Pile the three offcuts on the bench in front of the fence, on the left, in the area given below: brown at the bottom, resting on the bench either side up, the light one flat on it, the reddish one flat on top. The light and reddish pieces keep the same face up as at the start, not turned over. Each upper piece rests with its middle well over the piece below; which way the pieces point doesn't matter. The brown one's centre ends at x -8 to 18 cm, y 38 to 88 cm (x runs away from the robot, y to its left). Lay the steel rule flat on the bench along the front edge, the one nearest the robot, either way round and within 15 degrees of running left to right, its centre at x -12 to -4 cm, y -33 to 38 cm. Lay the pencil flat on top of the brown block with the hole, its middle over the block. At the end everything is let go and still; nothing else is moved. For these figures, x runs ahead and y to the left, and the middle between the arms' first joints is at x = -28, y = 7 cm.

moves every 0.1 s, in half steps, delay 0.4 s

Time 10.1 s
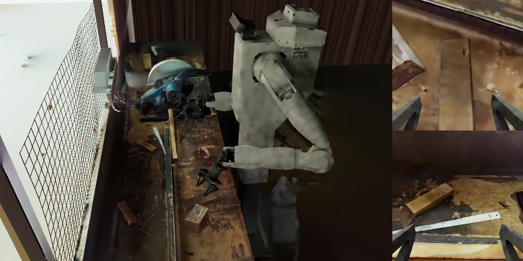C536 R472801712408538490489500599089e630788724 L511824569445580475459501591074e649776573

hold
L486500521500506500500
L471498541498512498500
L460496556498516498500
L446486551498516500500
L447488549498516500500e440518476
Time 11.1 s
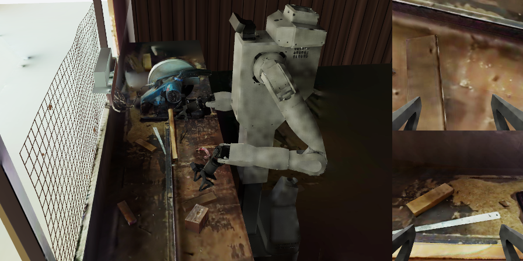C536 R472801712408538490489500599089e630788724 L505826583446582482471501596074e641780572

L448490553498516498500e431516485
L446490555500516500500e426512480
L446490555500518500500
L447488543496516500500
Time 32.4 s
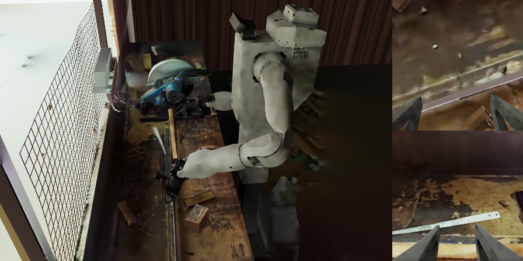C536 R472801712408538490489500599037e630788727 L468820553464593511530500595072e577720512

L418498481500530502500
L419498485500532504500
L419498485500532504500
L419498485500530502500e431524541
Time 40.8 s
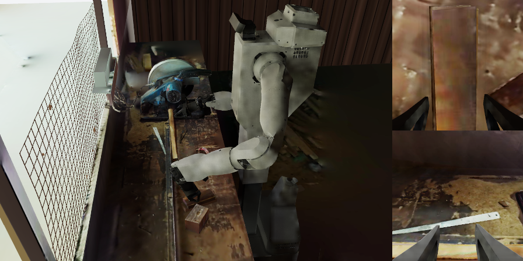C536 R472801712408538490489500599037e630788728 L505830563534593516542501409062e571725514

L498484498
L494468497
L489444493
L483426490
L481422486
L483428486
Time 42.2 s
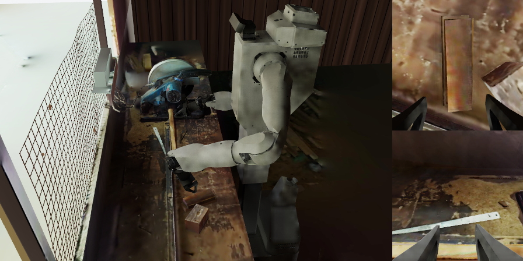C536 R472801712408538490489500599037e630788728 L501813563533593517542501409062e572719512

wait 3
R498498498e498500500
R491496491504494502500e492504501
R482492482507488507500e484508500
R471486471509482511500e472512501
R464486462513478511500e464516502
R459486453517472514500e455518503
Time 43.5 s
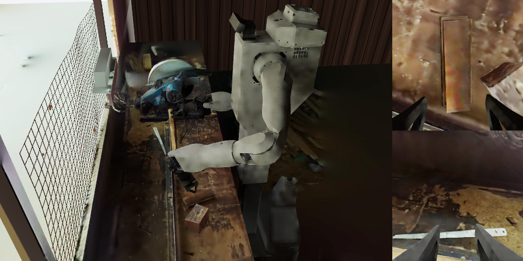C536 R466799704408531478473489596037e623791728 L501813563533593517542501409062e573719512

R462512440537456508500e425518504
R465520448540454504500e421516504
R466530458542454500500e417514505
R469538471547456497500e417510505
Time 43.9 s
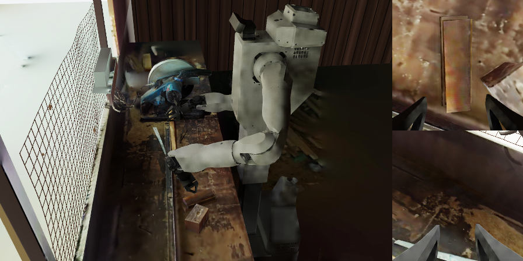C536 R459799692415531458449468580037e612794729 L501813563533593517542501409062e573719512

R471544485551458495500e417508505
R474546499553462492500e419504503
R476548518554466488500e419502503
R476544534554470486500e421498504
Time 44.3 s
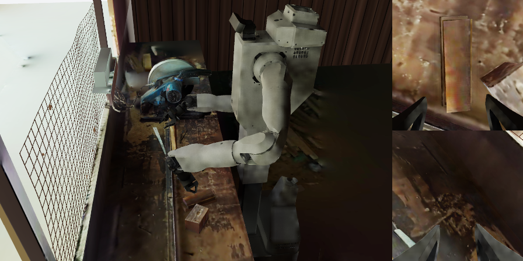C536 R454806683432547444427449546037e597797729 L501813563533593517542501409062e573719512

R477538550552474483500e425496504
R478530558550480481500e429494505
R479520564548484483500e433492505
R481512564546488483500e439492504
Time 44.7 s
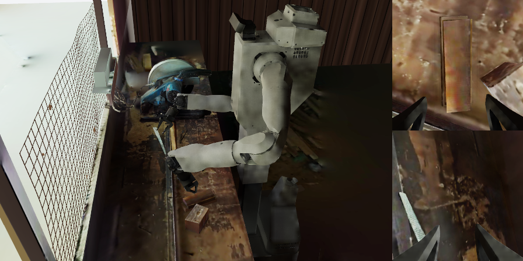C536 R451817685451573452416447505037e583797730 L501813563533593517542501409062e573719512

R483504565542490484500e447492502
R486498559534494485500e455492503
R489496549527496489500e463492504
R492496537521498492500e475494503
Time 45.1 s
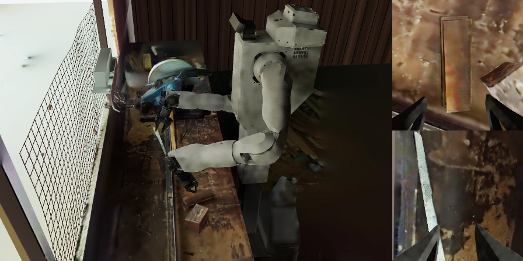C536 R448823698468591475410462478037e570796730 L501813563533593517542501409062e573719512

R496498522513498495500e486496502
R499498510506498499500e494498501
R500500504
hold
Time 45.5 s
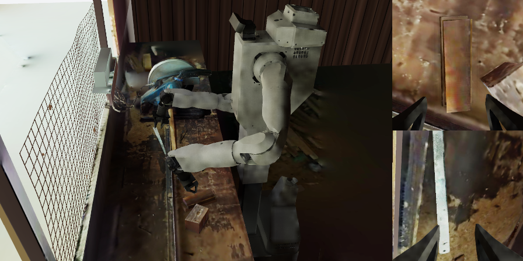C536 R446822708476597493408475469037e563795730 L501813563533593517542501409062e573719512

hold
hold
R505524492503502490500
R508546483506504485500
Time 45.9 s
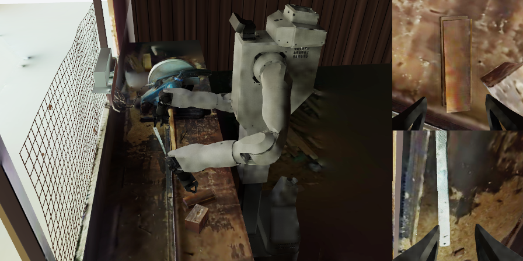C536 R446822709476597495408476468037e562795730 L501813563533593517542501409062e573719512

R509560477506504481500
R509562471506506479500
R504564484506506479500
R499562494504504480500e464490498
R498546502503504486500e471490509
R497532508503504490500
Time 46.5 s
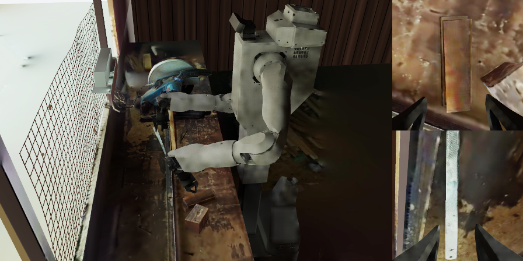C536 R448833706489599501406490467037e559794728 L501813563533593517542501409062e573719512

R497522508502504496500
R496518502
R498512498500504500495
R498510498498504502495
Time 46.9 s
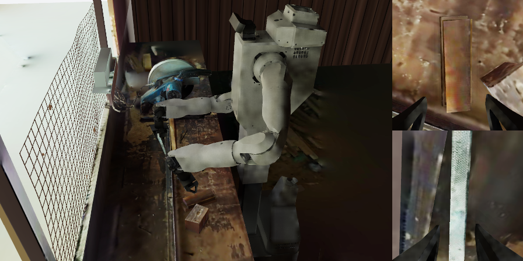C536 R449843705500600504405501467037e554793727 L501813563533593517542501409062e573719512

R498508498498504502492
R500506498500502500492
R500506500500502500492
R498504500498504502492
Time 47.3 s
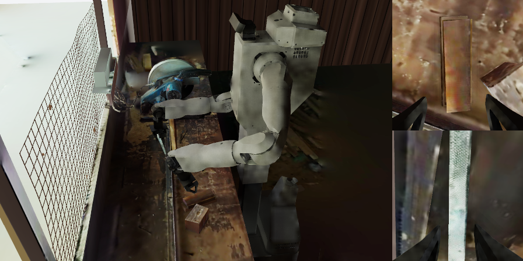C536 R447844705500600504405501468033e553793727 L501813563533593517542501409062e573719512

R496506498498504502492
R496506498500502502492
R498506500500502502492
R498504500500502502495
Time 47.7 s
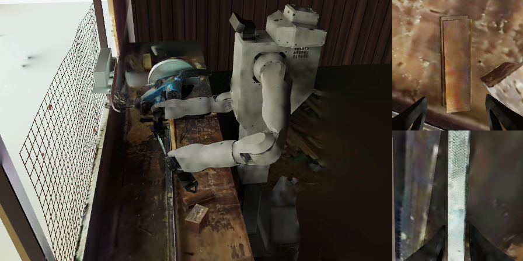C536 R448844705501600504405502468022e553793727 L501813563533593517542501409062e573719512

R496504500498502502495
R496486498497502506506
R496466498497502510500
R500436500494502519500e527506533
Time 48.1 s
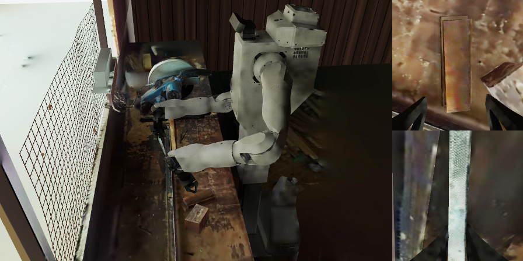C536 R448844705501600504405502468018e553793727 L501813563533593517542501409062e573719512

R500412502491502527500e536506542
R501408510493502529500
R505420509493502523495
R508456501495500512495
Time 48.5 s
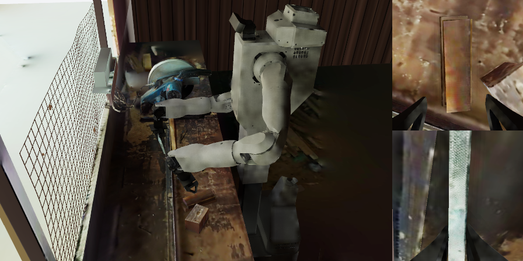C536 R447839704494600501405494469018e556793729 L501813563533593517542501409062e573719512

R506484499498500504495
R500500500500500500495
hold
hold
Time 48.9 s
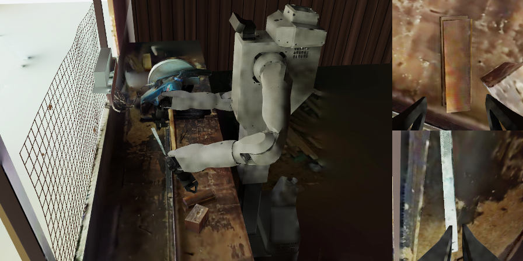C536 R447823705476597497408476469006e561794734 L501813563533593517542501409062e573719512

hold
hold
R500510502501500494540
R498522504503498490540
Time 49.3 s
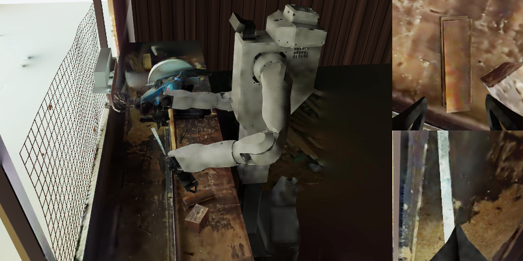C536 R446824705476597496408476469000e561794734 L501813563533593517542501409062e573719512

R497530506503498486533
R494526503503496488513
R492532503505496487500e467490511
R496540504506496483500e464488512
R497542510508498483500
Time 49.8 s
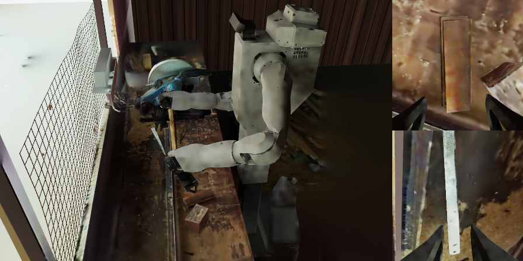C536 R447828706482598498406482470039e560794734 L501813563533593517542501409062e573719512

R495534512505502487500
R498530504503500488500
R500524500503498490500
R500518496503498494500e485492510
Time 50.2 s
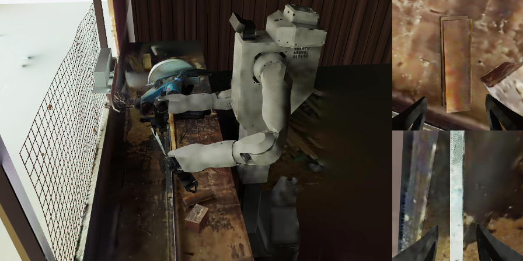C536 R446836706492600501406493467040e555792734 L501813563533593517542501409062e573719512

R501514494e486494515
R498512502502500496500
R497510512
R497508506
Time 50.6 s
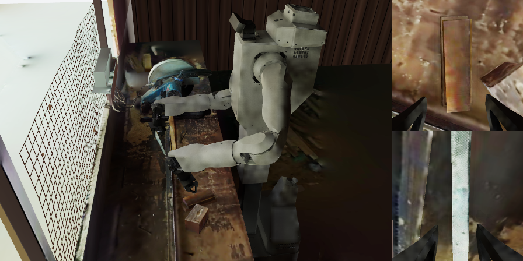C536 R446842707499600503406500467040e551791734 L501813563533593517542501409062e573719512

R498510502
R498512500e494496517
R500510500e494496517
R500510502
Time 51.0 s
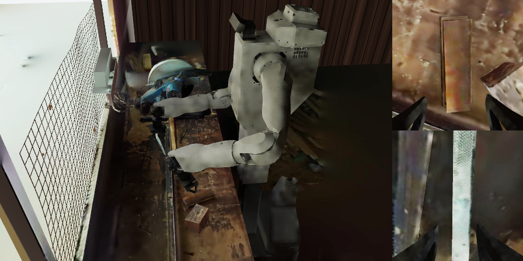C536 R446844707500600504406502466040e549790736 L501813563533593517542501409062e573719512

R502506502
R502504502
R502506500
R502504500
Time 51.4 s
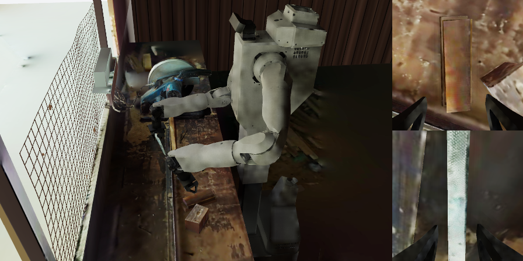C536 R445844707499600504406501466041e548790737 L501813563533593517542501409062e573719512

R502504500
R502504500
R502504500
R502504500
R502504502
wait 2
R502504500
R502506500
R502506500500500500495
R502506502500500500495
R500506502500500500495
R498506500500500502495
R498504500500500502495
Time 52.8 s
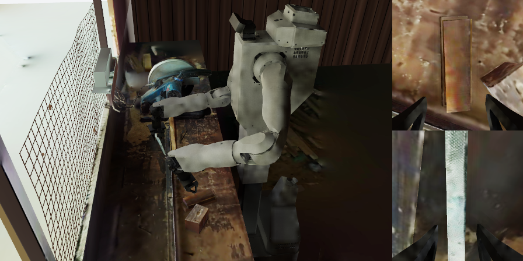C536 R445844707500600504406501467040e548790737 L501813563533593517542501409062e573719512

R498504500500500502495
R498506500500500502495
R498506500500500502495
R498504500500500502495
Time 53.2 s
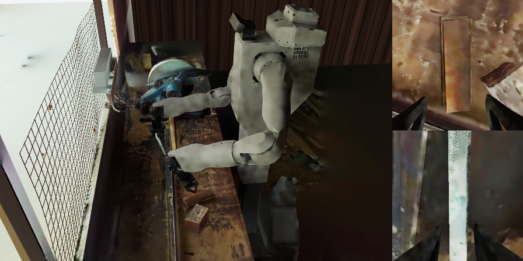C536 R445844707500600504406502467033e548790737 L501813563533593517542501409062e573719512

R496504500498500502495
R496506500498500502495
R496506498500500502495
R496504498500498504495
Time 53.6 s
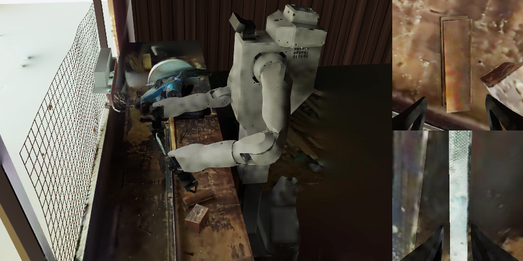C536 R445844707501600504406502467028e548790737 L501813563533593517542501409062e573719512

R496504498500498504495
R496506498500498504495
R494504497500500502495
R494504497500500504495
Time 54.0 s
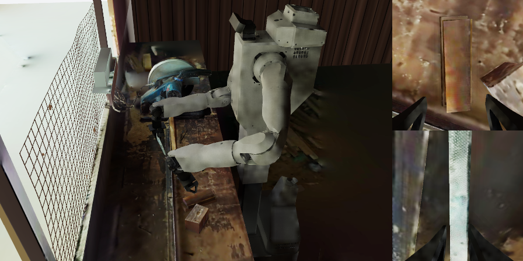C536 R446844707501600504406503467021e548790737 L501813563533593517542501409062e573719512

R494504497500498504495
R494504497500498504495
R494498497500500504508
R494492497
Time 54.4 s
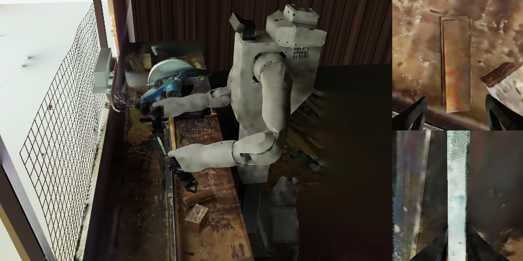C536 R446844707501600504406503467019e548790738 L501813563533593517542501409062e573719512

R494484497e494494521
R494478497e491492527
R494472497
R496466500
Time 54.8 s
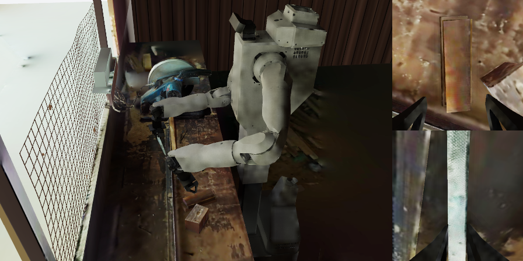C536 R446844707501600504406503467019e548789738 L501813563533593517542501409062e573719512

R496472496
R496478496e491494511
R498484498e493494509
R498484500
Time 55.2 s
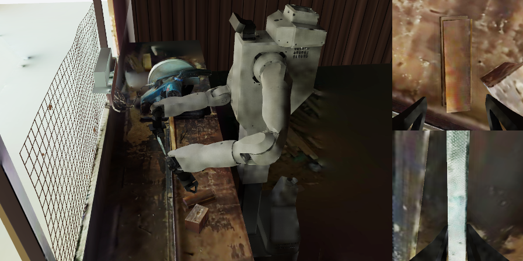C536 R446843708500600505405502468019e548789741 L501813563533593517542501409062e573719512

R494480499
R494482499
R494486499
R496490500
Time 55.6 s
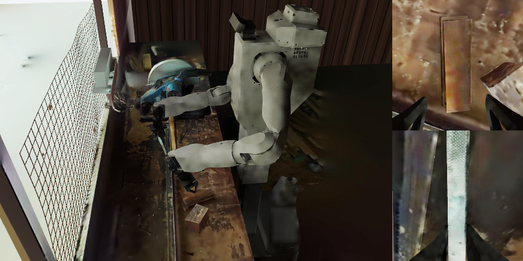C536 R447843707501600504406502467019e548789742 L501813563533593517542501409062e573719512

R500496500
hold
hold
hold
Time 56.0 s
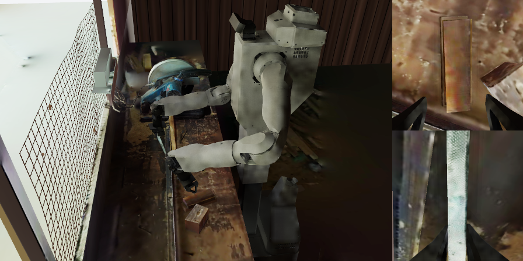C536 R446841707500600504406502467019e548788742 L501813563533593517542501409062e573719512

R500478500497498508500
R498454500492498517500
R498438502491500525500
R502442504493502525500
R528458505494502519500e547500551
R544466507494502517500e554498558
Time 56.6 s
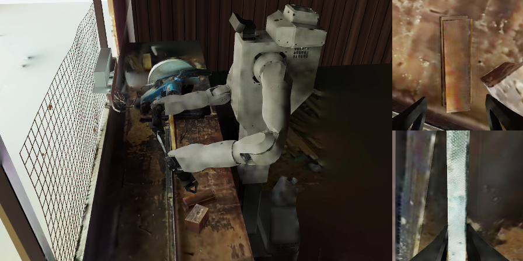C536 R445835706494600501406495466019e549789744 L501813563533593517542501409062e573719512

R562486519499502510500
R574506520502504500500
R579518514500506496500
R579516512
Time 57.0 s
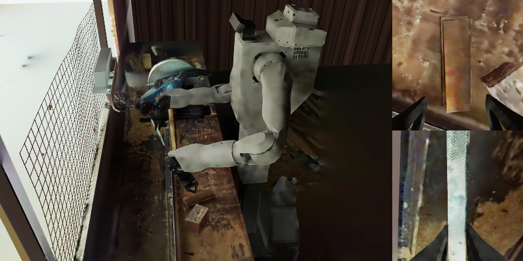C536 R448824706479598496408478468019e557789751 L501813563533593517542501409062e573719512

R577512514502506498500e562492545
R576512518502506498500e559486551
R576512520502504498500
R575510518500504500500
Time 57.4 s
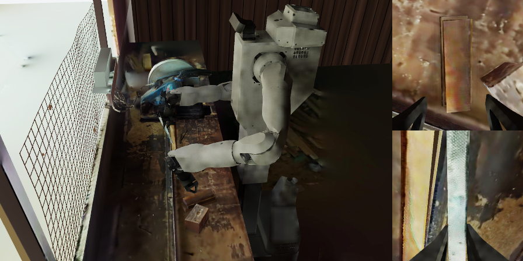C536 R461825709478598496407478471019e569789759 L501813563533593517542501409062e573719512

R579512514500506498500
R581514513502506496500
R579512514e560476543
R575510516500504498500e557472546
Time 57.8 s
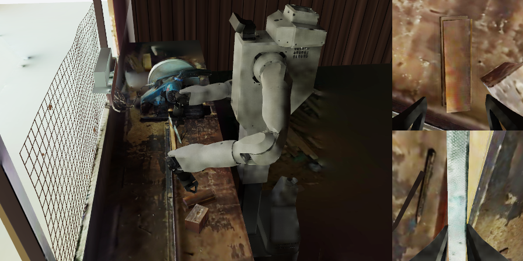C536 R475826713479598498406479475019e580787766 L501813563533593517542501409062e573719512

R574510520502504498500
R578512518502506498500
R581512513
R581512515500504498500
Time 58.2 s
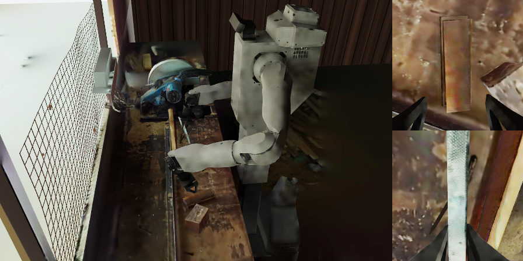C536 R490827715480598499404480478019e593784771 L501813563533593517542501409062e573719512

R579512516502506498500
R577512516502506498500
R579512514500506498500e566462525
R579510516e566460523
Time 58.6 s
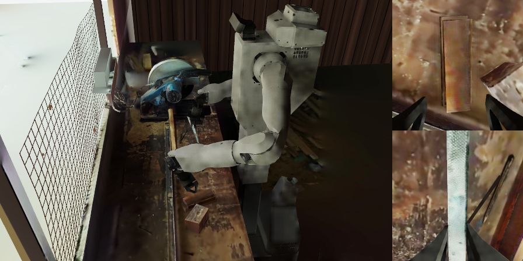C536 R504829717481598499404481481019e605779777 L501813563533593517542501409062e573719512

R581510517502504496500
R581510515500506496500
R573522512501506490500
R569534513502504482500
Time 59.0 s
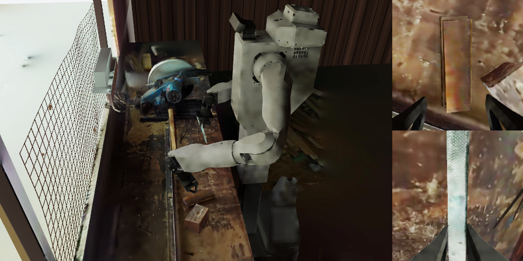C536 R518830720481598501403482485019e617773781 L501813563533593517542501409062e573719512

R542544506503502474500
R514548503505502472500
R492540499503500486500
R484528500
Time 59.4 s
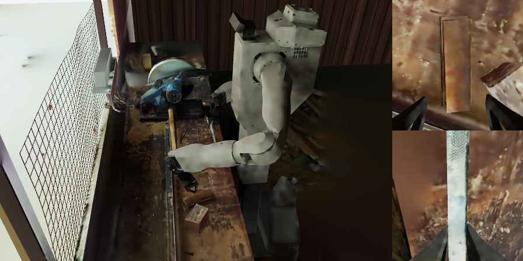C536 R533833722488599502401488488019e625768783 L501813563533593517542501409062e573719512

R496520498
R508520497
R506514497498498498516e498498504
R504508498498498500516e495498506
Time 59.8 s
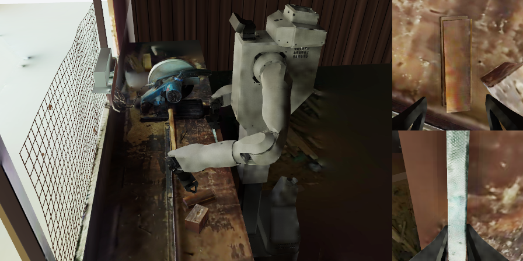C536 R532840724498600504401499489019e622770782 L501813563533593517542501409062e573719512

R502504500500498500511
R502504502
hold
R502504500
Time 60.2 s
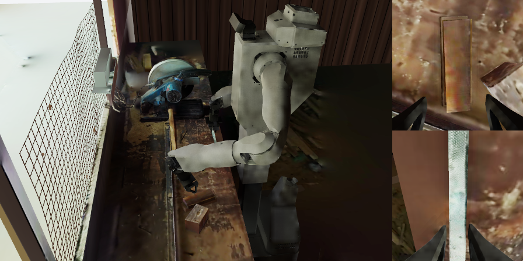C536 R534842723500600503401500489032e622770781 L501813563533593517542501409062e573719512

R502504500
R502486500500500504500
R502466498499500508500
R500442498499500512500
R498428500498500516500
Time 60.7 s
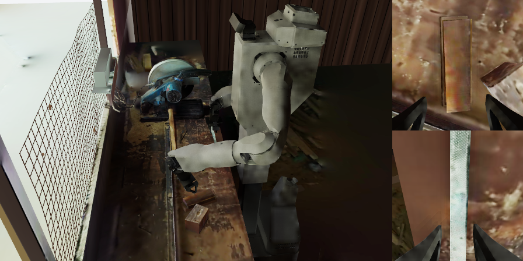C536 R534843723500600503401500489033e622770782 L501813563533593517542501409062e573719512

R498428502498500518500
R504434500500500516500
R506462501501502508500
R502486500
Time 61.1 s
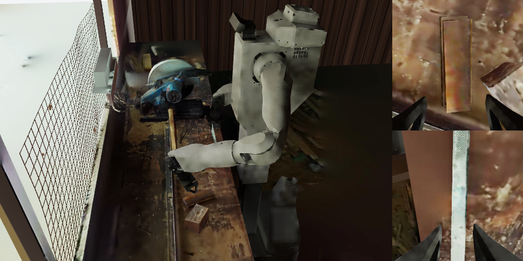C536 R533834722493600502401493488033e625767784 L501813563533593517542501409062e573719512

hold
R498500504
R496498504
R496498502
